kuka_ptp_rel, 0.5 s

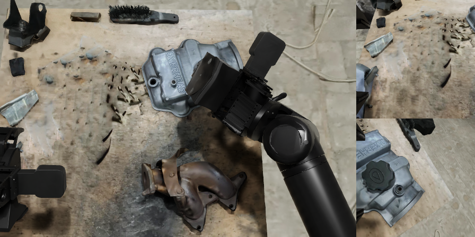R joints -27 -15 42 -81 -92 32 -50, 530 3 122, 50 31 -81, -11 -90 -42, 88. L joints 48 57 -9 -148 -56 64 -52, 262 344 155, 47 14 -87, -85 -19 -48, 88. Camera 183 -5 972, 27 7 -96, 26 -97 0

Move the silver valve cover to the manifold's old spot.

R: PTP_REL {A1 -3.63, A2 4.55, A3 2.46, A4 12.15, A5 4.46, A6 -1.87, A7 7.70}
R: GRIP(88.3)
L: PTP_REL {A1 -0.21, A2 0.07, A3 -0.27, A4 -0.07, A5 -0.19, A6 0.21, A7 -0.17}
L: GRIP(88.1)
